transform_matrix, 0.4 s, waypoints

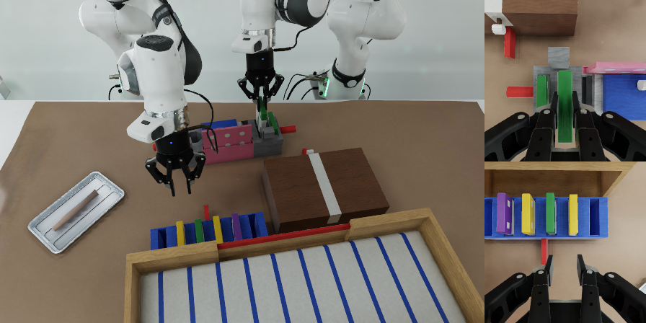R 620 -156 171, 38 5 -92, 16 -99 1, 35. L 334 51 171, 37 7 -93, 18 -98 0, 17. Camera 1060 -13 860, -60 1 -80, 1 100 0
right matrix: 0.912 0.162 0.376 0.620 0.153 -0.987 0.053 -0.156 0.380 0.009 -0.925 0.171; gripper: 0.035
left matrix: 0.912 0.176 0.371 0.334 0.163 -0.984 0.066 0.051 0.377 0.000 -0.926 0.171; gripper: 0.017

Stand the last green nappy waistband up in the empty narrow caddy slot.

right matrix: 0.916 0.164 0.367 0.670 0.154 -0.986 0.057 -0.126 0.371 0.004 -0.928 0.142; gripper: 0.034
left matrix: 0.913 0.175 0.369 0.334 0.161 -0.985 0.069 0.051 0.375 -0.004 -0.927 0.160; gripper: 0.000
